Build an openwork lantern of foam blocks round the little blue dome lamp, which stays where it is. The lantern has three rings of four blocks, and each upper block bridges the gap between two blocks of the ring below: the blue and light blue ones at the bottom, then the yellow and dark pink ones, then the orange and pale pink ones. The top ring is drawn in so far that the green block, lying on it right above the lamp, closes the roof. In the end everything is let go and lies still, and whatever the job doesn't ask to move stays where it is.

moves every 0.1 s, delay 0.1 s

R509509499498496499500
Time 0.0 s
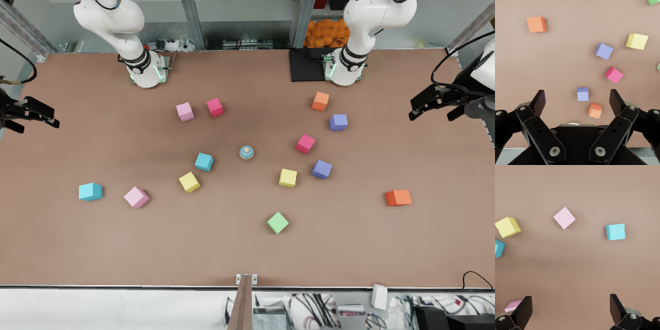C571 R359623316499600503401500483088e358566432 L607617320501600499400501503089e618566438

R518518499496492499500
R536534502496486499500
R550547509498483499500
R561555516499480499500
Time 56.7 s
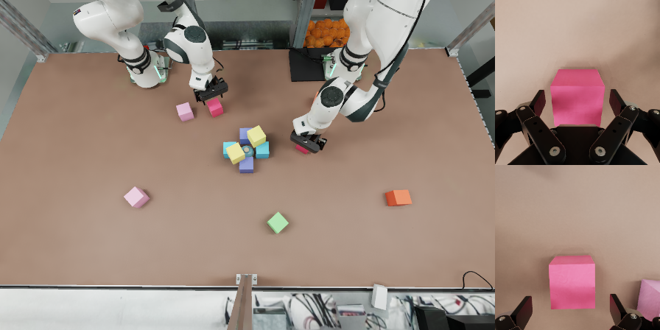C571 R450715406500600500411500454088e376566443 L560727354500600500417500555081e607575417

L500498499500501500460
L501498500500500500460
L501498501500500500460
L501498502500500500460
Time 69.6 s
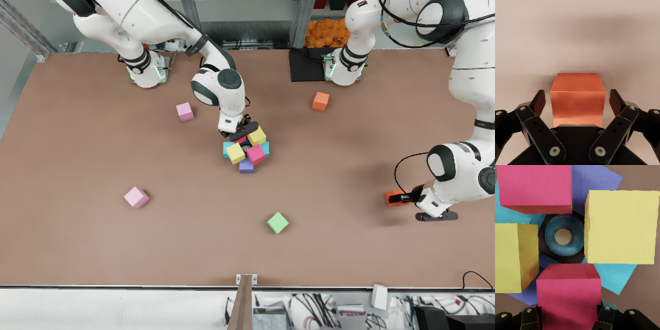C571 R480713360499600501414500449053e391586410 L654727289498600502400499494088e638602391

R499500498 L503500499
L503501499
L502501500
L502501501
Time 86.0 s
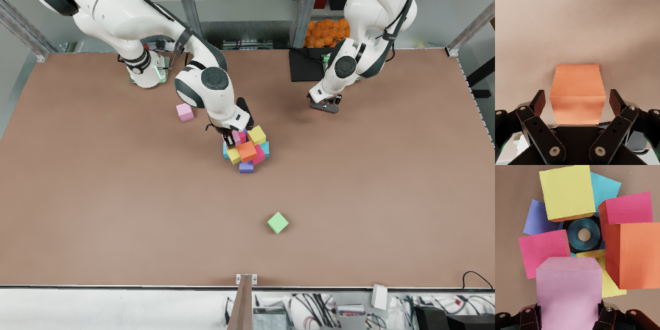C571 R473697345500600500536500407055e383583408 L584726412508595530404499529088e612564449

R503502499 L500501494
R503502499 L500501495
R503502499 L501501496
R503502499501501500533 L501501498499501499460
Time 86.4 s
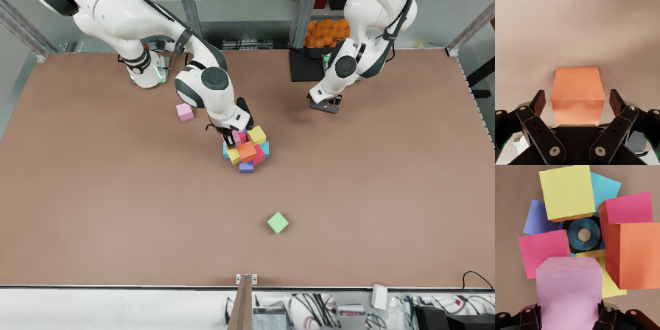C571 R473697345500600500537500407055e383583408 L583726411508596528404499529088e612564449

R502501499500501500533 L501501499500501499460
R502500499500501500533 L501501499500501499460
R502500499500501500526 L501501500500500499460
R502499499500501500514 L501501500500500499460
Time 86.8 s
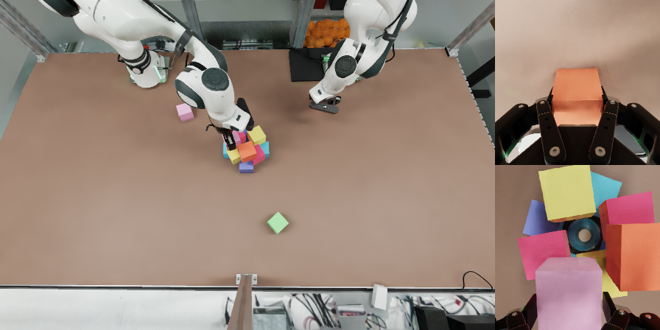C571 R474698345500600500536500407074e383584407 L583726411508596528404500530058e612564449

L501501501500500499460
L501501501500499500460
L501501501500499500460
L501501501500499500460
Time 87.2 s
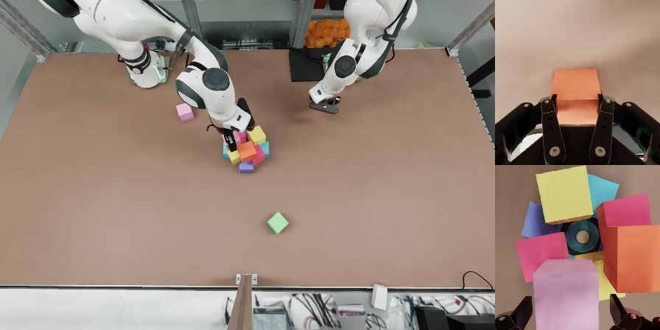C571 R474698344500600500536500407088e383584407 L583726411509596528405500530049e612564449

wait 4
R496488503 L499487501
R493476506 L498474501
R490460509 L485460495500509500490
R487447514 L472447488499517500490
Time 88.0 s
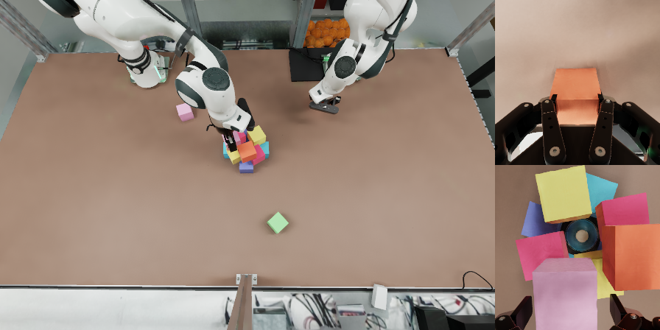C571 R474697344500600500535500406088e383584407 L584726411509595529405500530049e612564449

R477452525 L456446480498528501490
R467462534 L446450476498535501490
R450484550 L442458476499541501490
R434501562 L441465476501545501490
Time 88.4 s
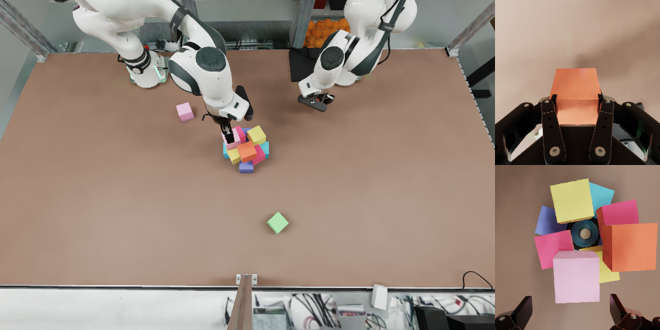C571 R472684348500600499535500406088e380577415 L571713404516596524415501552049e612564455

R425516568 L440471476502549500490
R420524568 L439475476503551499490
R418530566497500500500 L438477476504553499490
R419533563496501500500 L437476476504554498490
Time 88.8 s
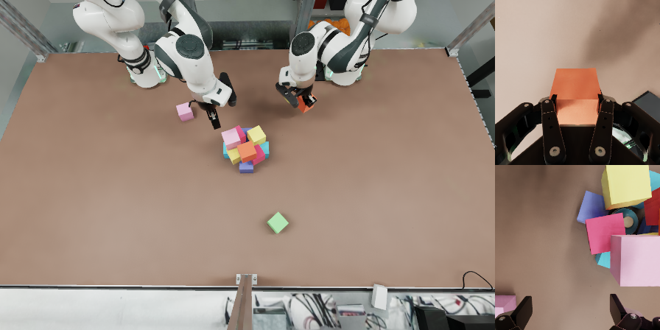C571 R457688366500600504536504407088e374569432 L555704396525596511449503586049e608564451

R420534560495501500500 L437475476504555498490
R421534557495501500500 L437474476503556498490
R425533555495501500500 L437473476503556498490
R428531551494502499500 L438472476502556497490
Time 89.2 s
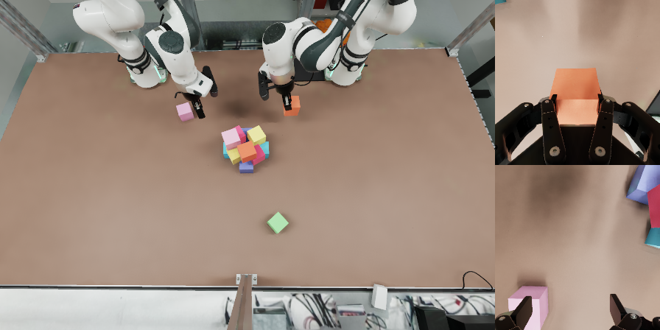C571 R438700384499600505537505407088e371565450 L536698388527596497503502600049e602567443

R439530540494502499500 L439471476502554497490
R448530529494501499500 L438471476501552497490
R460526518495501499500 L438472476501549497490
R470522511496501498500 L437473476501547497490
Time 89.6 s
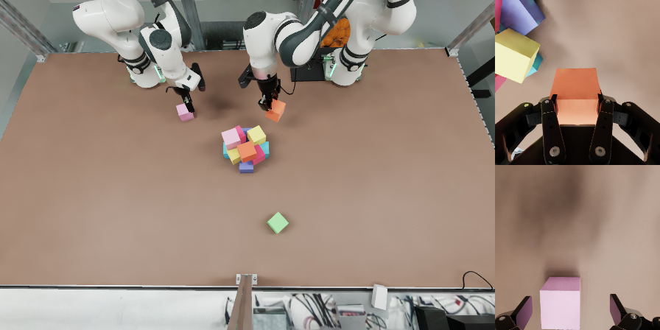C571 R424711398498600503537504407088e369564461 L518692379522596483555502584049e597569438

R478513504497502498500 L437476475501544497490
R485507501497502498500 L437479475501541498490
R489504500498501498500 L445491475501533498490
R490503499498501498500 L452502476501527498490
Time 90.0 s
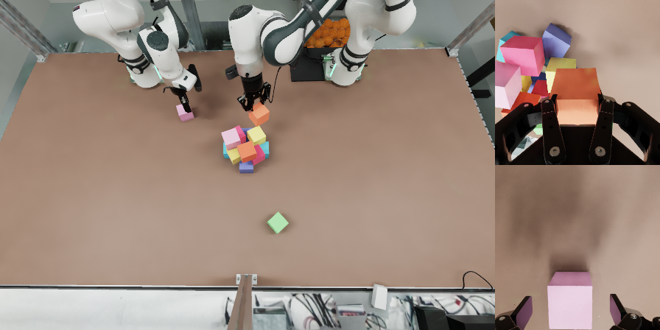C571 R420714400498600502537502407088e368564461 L502686371514596475585501553049e593573432

R490503500498501498500 L461511478501518499490
R490503500498501498500 L467517480501511499490
R490503500 L477514486500507499490
R492501500 L486509491500505499490
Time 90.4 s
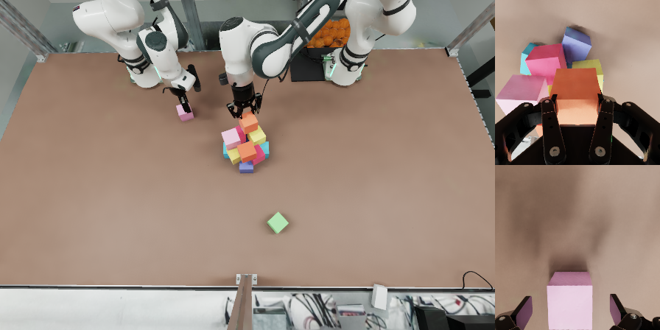C571 R419715400500600501536501407088e368564461 L493692364511596474592500540049e587578424

R495499499 L491500496499504499490
R497497499 L493492498498504499490
R499496498 L494487499498504500490
R499496498 L494486500498504500490
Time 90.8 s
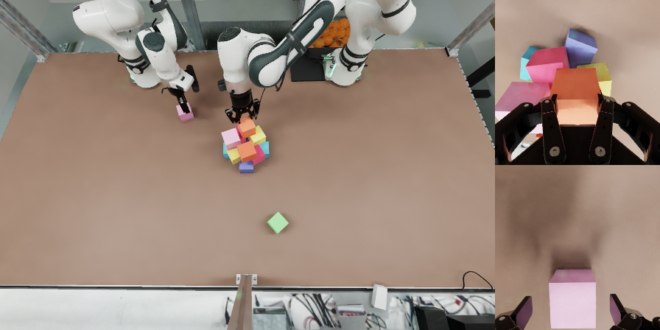C571 R418716400500600501536501407088e368564461 L491696363511596475592499539049e585581421

R499496499 L495487500498504500490
R498498500 L495487500498504499490
R498499501 L497488500498503499490
R499500502 L499490500
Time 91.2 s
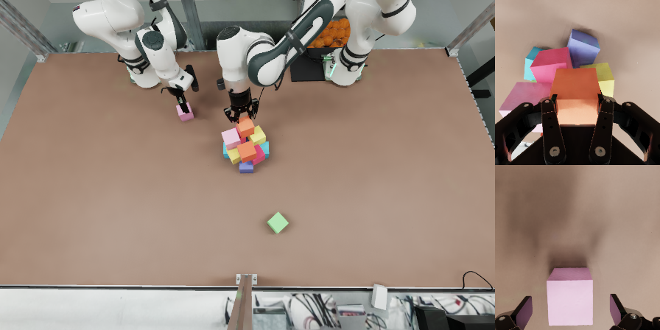C571 R418715399501600499536499407088e368564463 L490695363510596474593500537049e585581421

R500500502 L503492500
R501500502 L505495500
L506497500
L504499500
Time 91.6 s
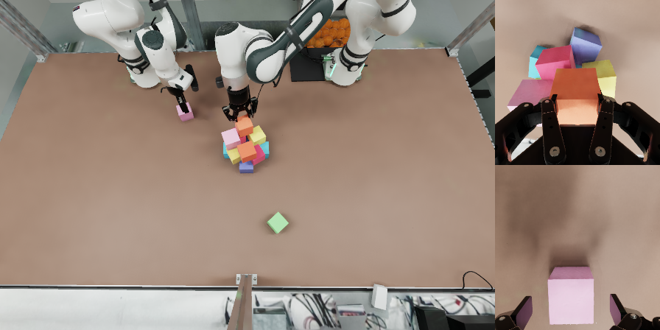C571 R417715399500600499536499407088e368564463 L489693363510596473593501535049e585581422

L503501501
L502502502
L501502502
L501502502
hold
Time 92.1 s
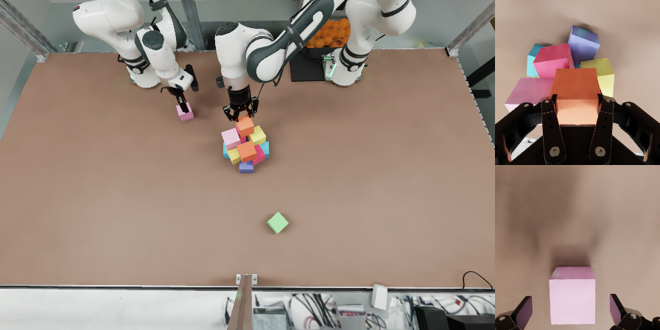C571 R417715400500600500536500407088e368564463 L490693362511596473593500536049e585580422

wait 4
R502510499 L500504501
R503521498 L500508503
R502531498 L501511503
R501540498 L500513502
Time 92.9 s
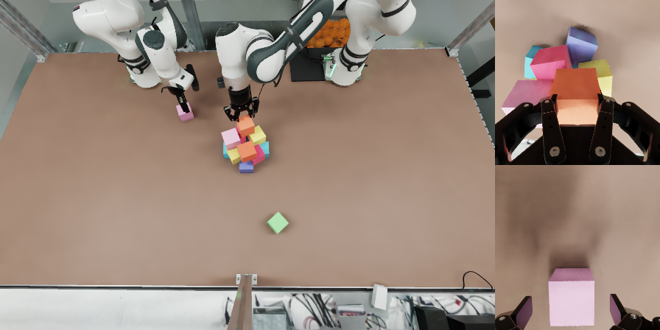C571 R418715399500600499536499407088e369564462 L491694363512596473594499535049e585580422

R499541501 L499510500
R499538504504502498500 L498507499
R502528505504501497500 L496505498
R503519505503501497500 L496504497
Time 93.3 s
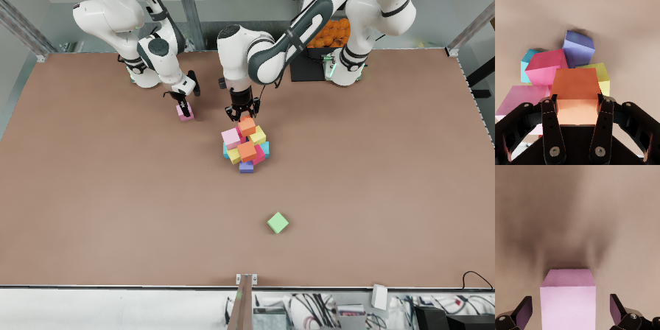C571 R417722398498600498536498407088e372565452 L492696364512596474594498535049e585580422

R505513503 L496503497
R505509502 L496503497
R505508501 L496503498
R504508501 L497503499
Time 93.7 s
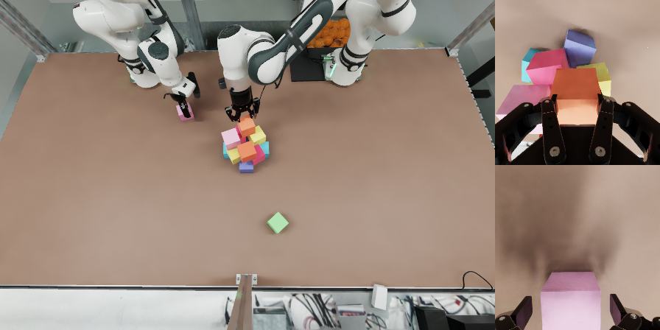C571 R416725399499600500536500407088e372565447 L491696364511596473594499535049e585580422

R503508502 L497503499
R502508503 L498503500
R501505502501500500460 L498503500501500500540
R501503501501500500460 L498503500501500500540
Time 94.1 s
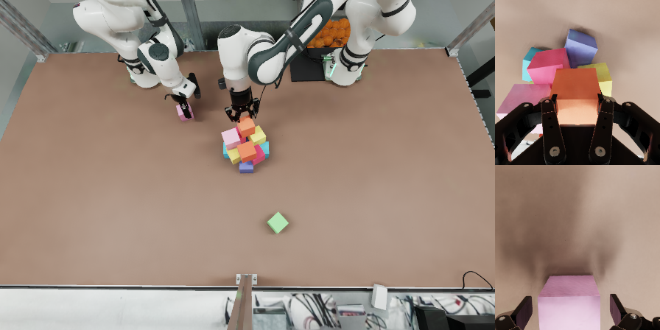C571 R417727399500600500535500406088e373565444 L491696364511596473593500536049e585580422

R501500500500500500460 L498502500501500500540
R502498498499500500460 L498501499500500500532
R501497498499499500460 L498500499500500500520
R501497498499500500460 L498499499500500500507
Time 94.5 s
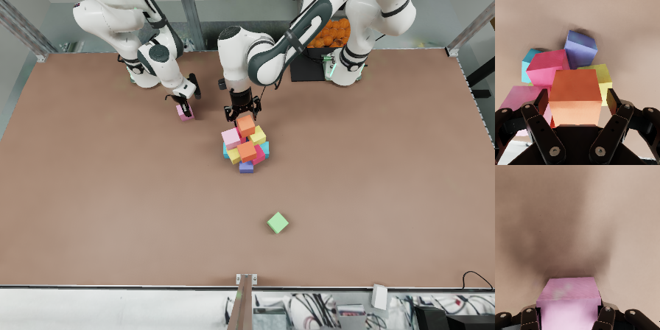C571 R417728400501600501535500406054e373566441 L491697364511596473593500536082e585581422

R500498498500500501460 L498499499
R499498499500500501460 L498499499
R498498500
R498499500
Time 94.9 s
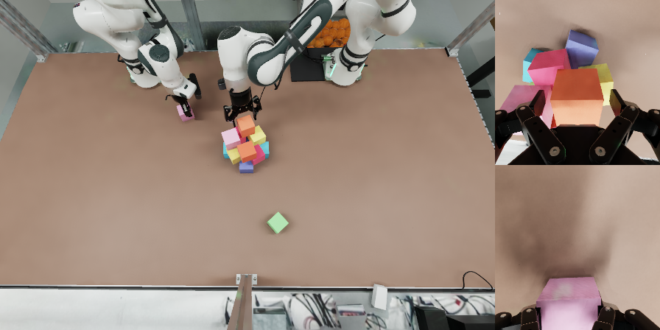C571 R418728399501600500535500406054e373566442 L490697364510596473593500536089e585581422

R497499500
R498499500
R498498500
R499486500 L505486502
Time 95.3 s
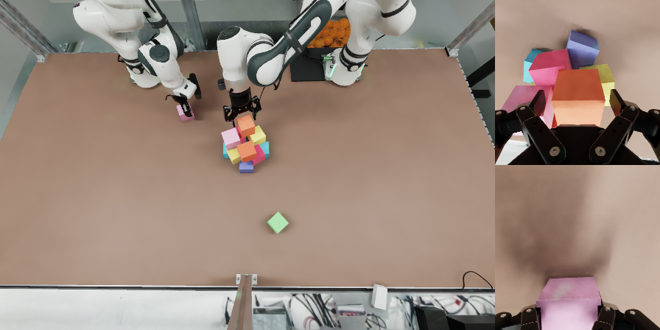C571 R418728400500600501535501406054e373566442 L490697364510596473593500536089e584581421

R499473500 L508473504
R510455494 L512458499501497500500
R520441487496498500490 L516445495503494500500
R534437479496498499490 L522451478506487502500
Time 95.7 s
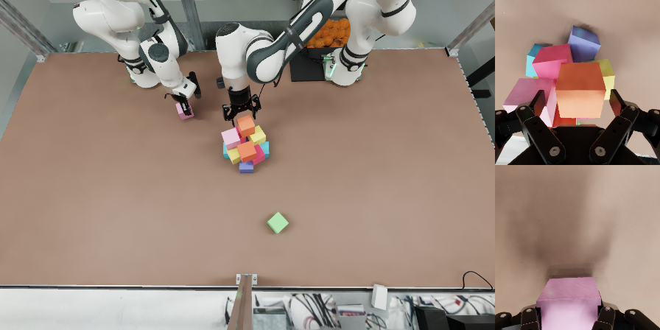C571 R419722399499600504534504406054e372565449 L490692362511595472593500538089e585580422

R543440474496498498490 L527464462509482504500
R550447473 L533483451512476506500
R553454473 L536497446514472507500
R553459472 L535506446514468509500
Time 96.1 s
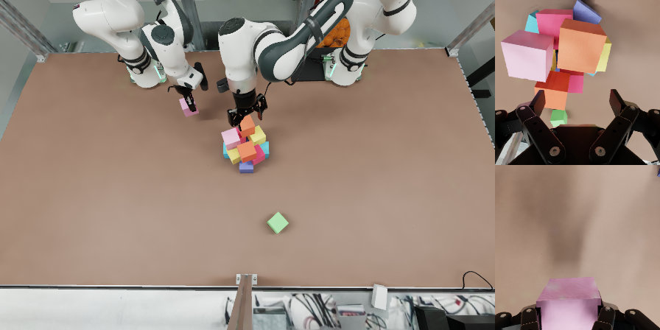C571 R431704392499600499536499407054e370565462 L498681349513597479583501556089e589579421

R554462471 L530509447514465511500
R555465470503501499490 L527510449514462514500
R558467469504500499490 L525508449513460515500
R560469468505500498490 L525507448511459517500
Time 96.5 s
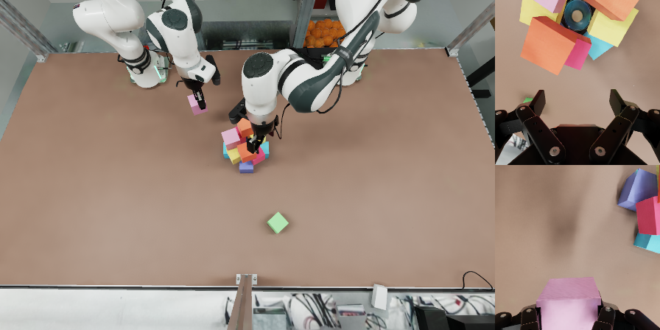C571 R445689384498600495536496407054e371565459 L511683331508599493558501582089e593583413

R562469467506500498490 L525507446509458518500
R565473465506500498490 L523510446507457519500
R569477464506500497490 L523512445505457520500
R573488462506500497490 L522515445503458520500
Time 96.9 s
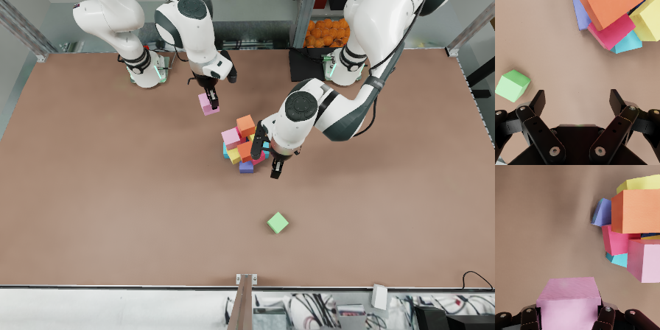C571 R460676375497600495536496407054e374566446 L522686313494600500518501598089e597587405

R575498463506500497490 L523516444501458520500
R578508464507500497490 L524517444499460519500
R580514465507500497490 L525517444498461518500
R580517464507500498490 L527517446497464516500
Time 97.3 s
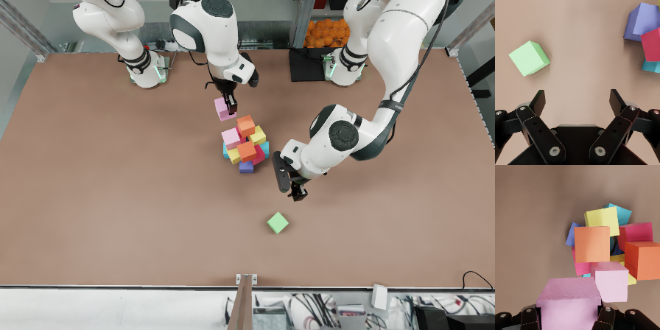C571 R479670364499600494536495407054e379572426 L531692294478597492476502597089e602591399

R579519463507500499490 L528517446496466515500
R577521464506500499490 L525521449496469513500
R575523465505500499490 L522524451496472512500
R565535470505500499490 L515523465497480510500
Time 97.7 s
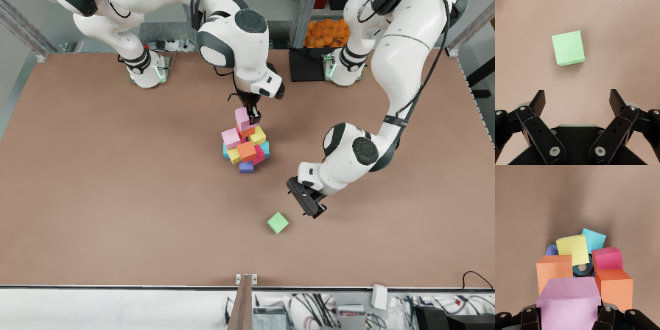C571 R496670355499600496536497407054e390584411 L539698280472594480448503585089e604595395

R556546475504500499490 L509521477498487508500
R537556485504499499490 L504511487499492506500
R521560493504499499490 L502502492500495505500
R508555500503498500490 L502494494500496504500
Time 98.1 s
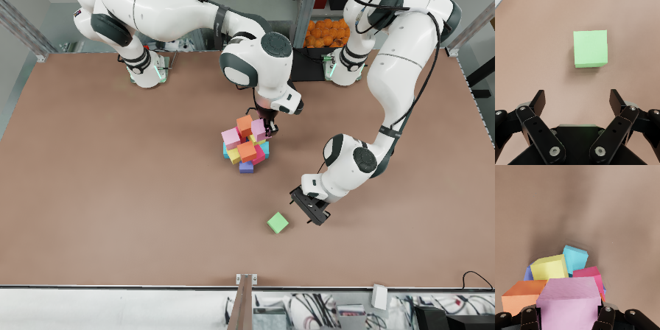C571 R510678346499600498534499406054e405602404 L543708273471592473436502577089e604601391

R503547502 L502491494500496504500
R499538507 L502492495500496504500
R494534512501497498490 L502493497500497504500
R494528512 L503495498500498503500
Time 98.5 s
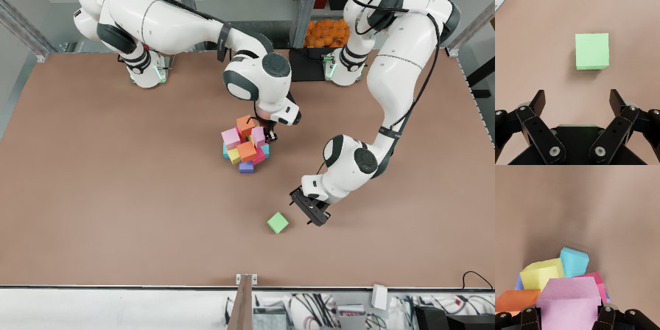C571 R510688345499600500534500406054e406606402 L543707272470591473434501575089e604602390

R494521511 L503496499
R496515511 L502497500
R499512511 L501497501
R501512511 L500498502
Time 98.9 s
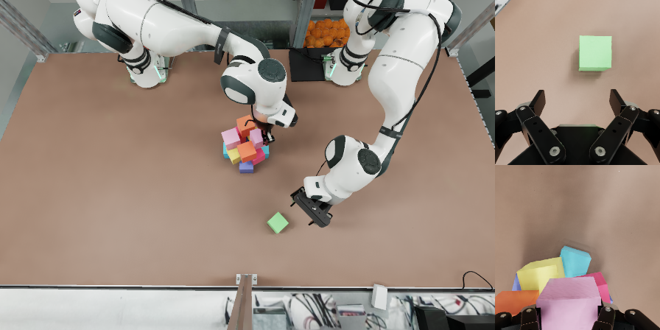C571 R509691346500600500535500406054e404605401 L544707271469591472432499574089e605602390

R501513511 L500498502
R500513509 L500498503
R499509506 L500498503
R499504503 L500499503
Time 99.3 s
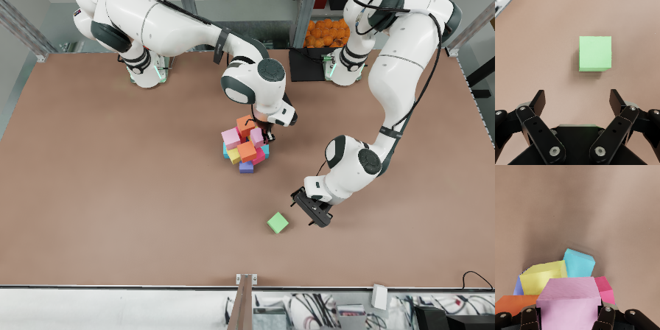C571 R509694348500600500536500407054e403604401 L544706270468591472433500574089e605602390

L500500503
R500498500 L500501503
R501498500 L501501503
L501501502
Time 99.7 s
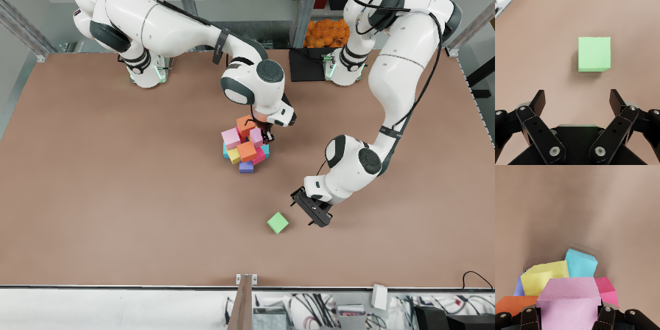C571 R509694348500600500536500407054e403604401 L543706271468590472433500575089e605602390

hold
hold
hold
hold
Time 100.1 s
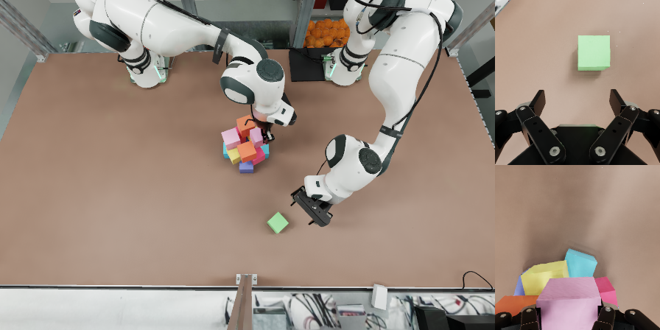C571 R509694348500600500536500407054e403604401 L544706271468591472433500575089e605601390

R501506500
R502510500
R501513501
R501516500
R501513499
R501510497
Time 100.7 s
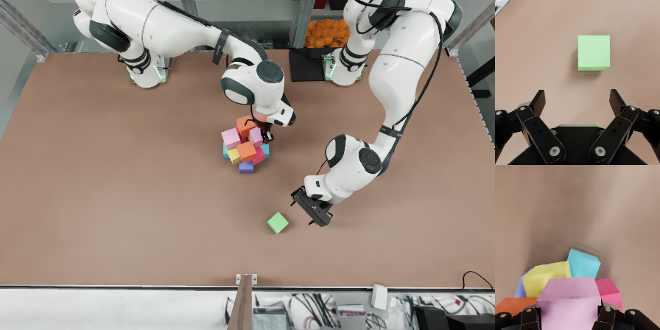C571 R508696349500600501537501407054e403604401 L544706271468591472433500575089e605601391

R502507496
R503505496
R503504496
R503504497
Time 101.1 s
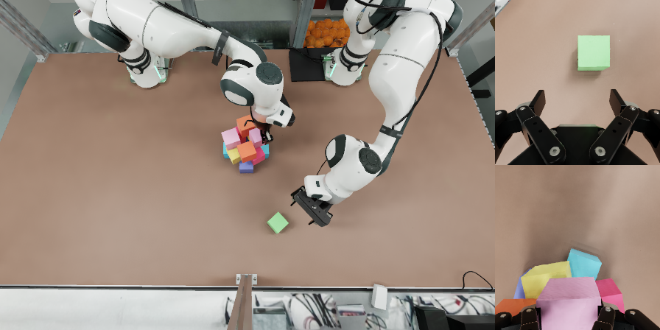C571 R508697349500600500536500407054e403604401 L544706271468591472433500575089e605601391

R503504498
R503503498
R502502498
R502500498
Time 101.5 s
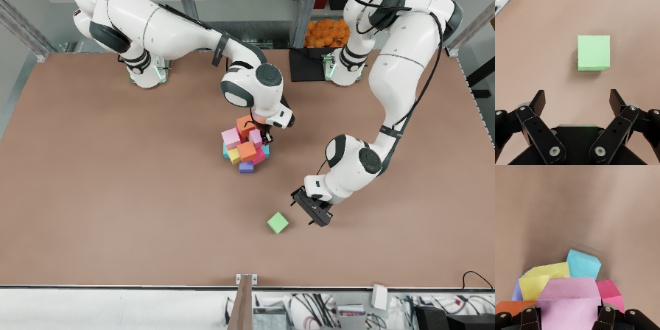C571 R508698349500600501536501407054e403604401 L544706271468591472433500575089e605601391

R502499498499500500535
R502498498499500500535
R502499498499500501535
R501499499499500501528
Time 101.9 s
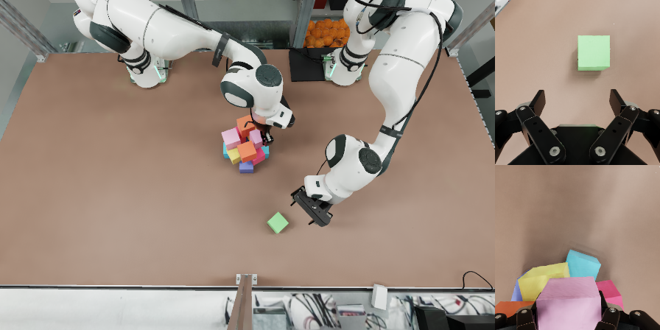C571 R508698349501600501536500407066e403604401 L544706271468591472433500575089e605601391

R501500500500500501516
hold
hold
hold
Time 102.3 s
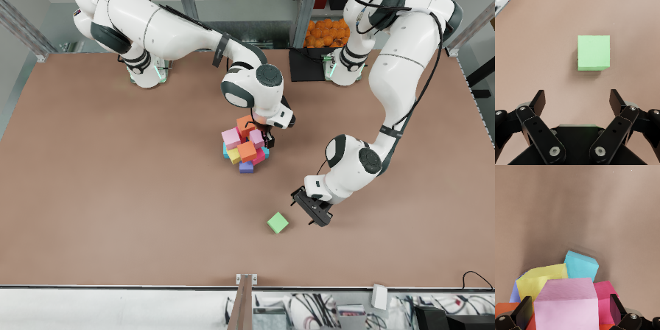C571 R509698349501600500536500407088e403605401 L544706271468591472433500575089e605601391

hold
hold
hold
hold
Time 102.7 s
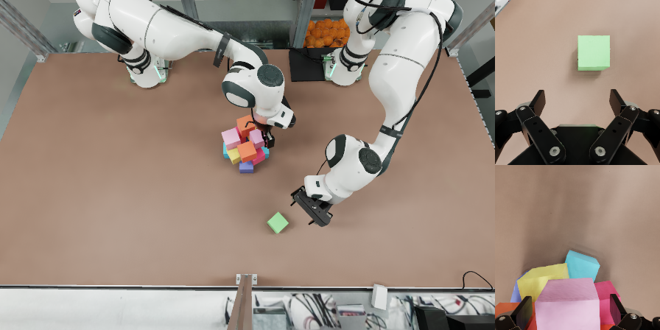C571 R509698349500600500536500407088e404605401 L544706271468591472433500575089e605601390

hold
R496488503 L486502495
R492476505 L472505491
R487460505 L455511484
R482445506 L443519478
R467449502 L451526476
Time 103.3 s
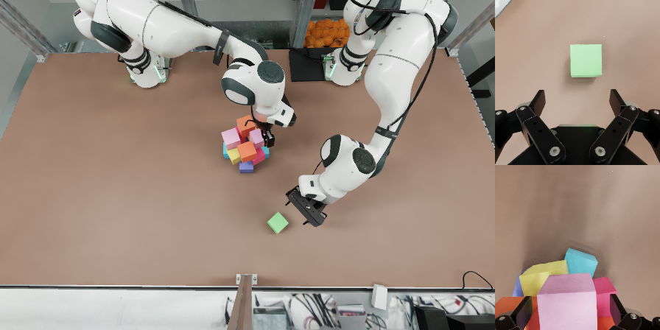C571 R509696348500600500536500407088e403604401 L538705271467590472435499576089e603602390

R454459499 L463531476500498498500
R432477500 L482526479499497497500
R413492503503499500500 L495518482499497497500
R402499507 L502509486499497496500
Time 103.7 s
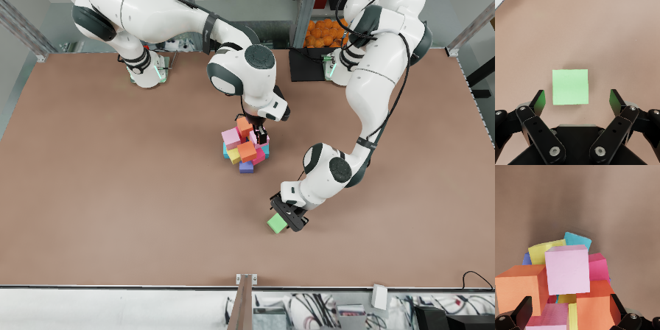C571 R501682345499600498535498406088e397596403 L524711268465590473435497576089e595614387

R397502510 L504504489499498496500
R394502512 L503503492499498496500
R395501513 L502504494500498496500
R395501513 L501505495500498497500
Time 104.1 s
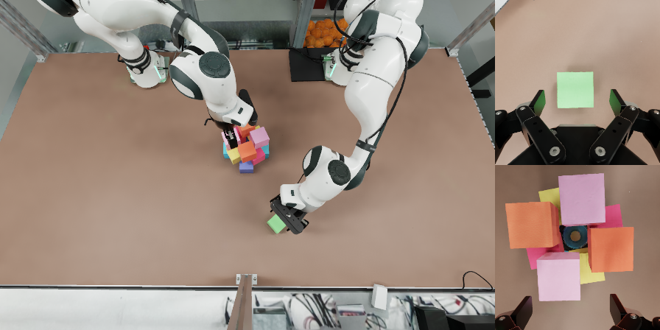C571 R473681341500600501535501406088e380582409 L525712266467590472434499575089e595616386

R396502512 L500505496
R397502511 L499504497
R398502510 L500503499
R400502508
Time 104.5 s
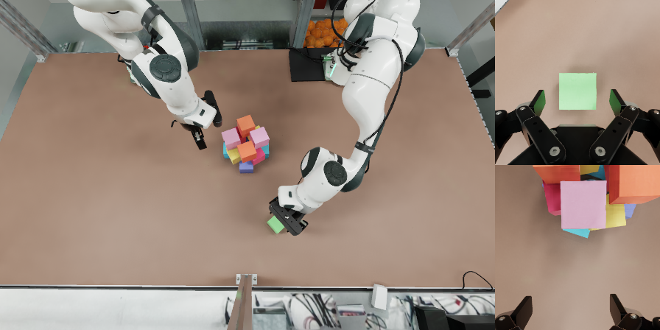C571 R449681340500600502536502407088e371572420 L525714265469591472433500574089e594618385

R403502507
R415501507497501499500 L501498500
R426501508497501499500 L501498501
R443501509497501499500 L501498501
